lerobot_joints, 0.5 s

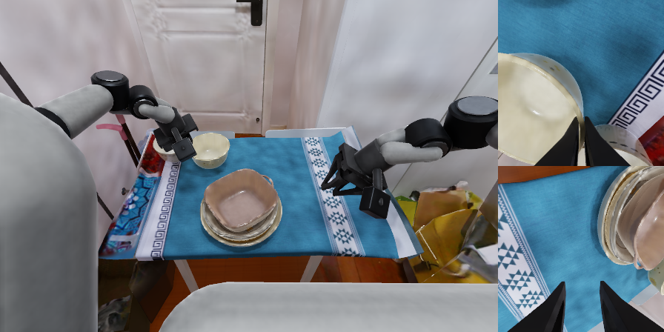R joints -34 76 -41 -127 -36 -43 -43, 395 -114 135, 7 49 -87, 12 86 50, 29. L joints -46 44 -38 -73 -39 -53 -62, 558 227 85, 10 -21 -97, -44 87 -23, 5. Torso joints 560. Base. Camera 63 60 547, 69 0 -72, 1 -100 0
{"right_j1.pos": -33.6, "right_j2.pos": 75.6, "right_j3.pos": -41.4, "right_j4.pos": -126.9, "right_j5.pos": -36.3, "right_j6.pos": -43.5, "right_j7.pos": -42.6, "right_grip.pos": 33, "left_j1.pos": -45.5, "left_j2.pos": 44.4, "left_j3.pos": -37.7, "left_j4.pos": -73.5, "left_j5.pos": -38.8, "left_j6.pos": -52.7, "left_j7.pos": -62.0, "left_grip.pos": 5, "t1.pos": 560.0, "forward.pos": 0.0, "left.pos": 0.0, "turn_left.pos": 0.0}

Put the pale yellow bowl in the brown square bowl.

{"right_j1.pos": -33.6, "right_j2.pos": 75.6, "right_j3.pos": -41.4, "right_j4.pos": -126.9, "right_j5.pos": -36.3, "right_j6.pos": -43.5, "right_j7.pos": -42.6, "right_grip.pos": 34, "left_j1.pos": -45.8, "left_j2.pos": 44.4, "left_j3.pos": -37.5, "left_j4.pos": -73.6, "left_j5.pos": -38.7, "left_j6.pos": -52.7, "left_j7.pos": -62.0, "left_grip.pos": 0, "t1.pos": 560.0, "forward.pos": -0.1, "left.pos": 0.0, "turn_left.pos": 0.0}
